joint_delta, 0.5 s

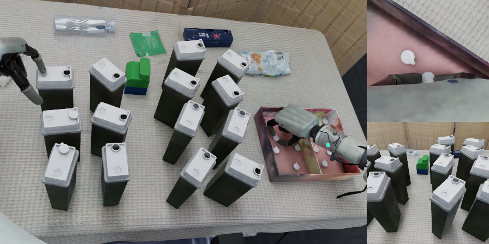R joints 37 -87 -16 -38 -98 57 27, 417 -371 13, -13 22 -97, 86 51 0, 16, tips -11 99 114, -29 113 142, -31 81 89, -41 86 70, -56 84 59. L joints -63 -42 6 -85 119 23 -93, 436 277 225, -25 -65 -72, 94 1 -34, 94, tips -11 71 140, -2 152 148, 13 80 96, 28 85 79, 41 88 63. Camera -5 199 853, 47 -28 -83, -14 -96 25

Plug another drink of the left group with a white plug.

R512560509409509491467485t500500500i500500500 L509493494501493496514501i500500500
